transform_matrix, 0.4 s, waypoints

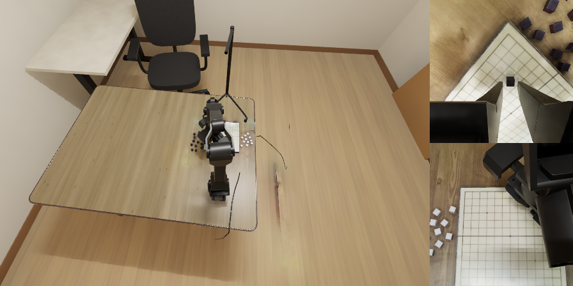R 270 45 43, 1 0 -100, 74 68 1, 18. Camera -199 3 865, 48 4 -88, 9 -100 0
matrix: -0.676 0.737 0.006 0.270 0.737 0.676 0.003 0.045 -0.002 0.007 -1.000 0.043; gripper: 0.018

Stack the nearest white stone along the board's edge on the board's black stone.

matrix: -0.390 0.921 -0.007 0.278 0.920 0.390 0.047 -0.007 0.046 0.012 -0.999 0.039
